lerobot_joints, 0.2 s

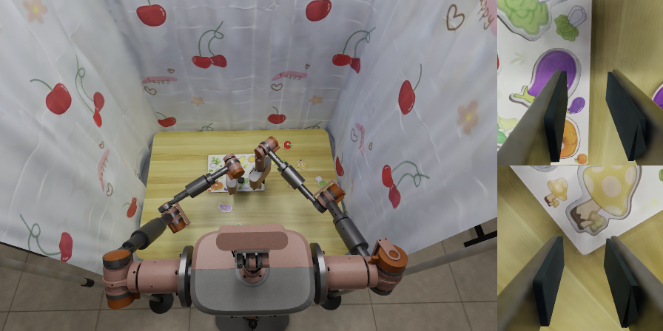R joints 156 -102 -136 -46 37 106 -13, 490 -56 54, -4 -5 -100, 82 -58 0, 27. L joints -128 -99 149 -77 -28 104 26, 478 82 55, 1 0 -100, -100 -2 -1, 25. Camera -122 6 1382, 48 0 -88, -2 -100 -1
{"right_j1.pos": 155.6, "right_j2.pos": -101.8, "right_j3.pos": -135.9, "right_j4.pos": -46.1, "right_j5.pos": 37.2, "right_j6.pos": 106.1, "right_j7.pos": -13.2, "right_grip.pos": 34, "left_j1.pos": -127.7, "left_j2.pos": -99.2, "left_j3.pos": 149.4, "left_j4.pos": -77.2, "left_j5.pos": -27.9, "left_j6.pos": 103.6, "left_j7.pos": 26.3, "left_grip.pos": 32}

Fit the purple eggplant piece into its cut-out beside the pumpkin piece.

{"right_j1.pos": 155.6, "right_j2.pos": -101.8, "right_j3.pos": -135.9, "right_j4.pos": -46.1, "right_j5.pos": 37.2, "right_j6.pos": 106.1, "right_j7.pos": -13.2, "right_grip.pos": 34, "left_j1.pos": -124.2, "left_j2.pos": -99.0, "left_j3.pos": 145.8, "left_j4.pos": -82.4, "left_j5.pos": -23.2, "left_j6.pos": 104.5, "left_j7.pos": 20.3, "left_grip.pos": 33}
